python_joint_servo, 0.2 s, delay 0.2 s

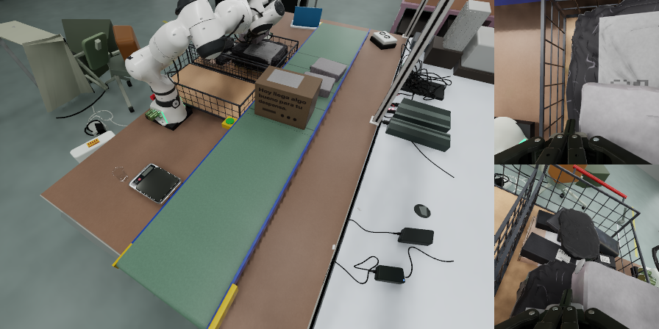R joints -7 54 78 -114 -5 126 -127, 123 75 248, -74 30 -61, -8 85 52, 0. L joints -16 -48 -53 -157 -27 114 -44, 135 268 256, 10 20 -98, 8 -98 -19, 0. Camera 879 -1129 872, -32 51 -80, 85 52 -1
right.servo_j([-0.120, 0.947, 1.366, -1.992, -0.079, 2.191, -2.219])
right.gripper.move(0.000)
left.servo_j([-0.288, -0.837, -0.933, -2.742, -0.477, 1.984, -0.776])
left.gripper.move(0.000)

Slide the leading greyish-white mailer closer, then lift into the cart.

right.servo_j([-0.081, 0.986, 1.320, -2.011, -0.105, 2.235, -2.250])
left.servo_j([-0.298, -0.794, -1.027, -2.765, -0.563, 2.059, -0.855])
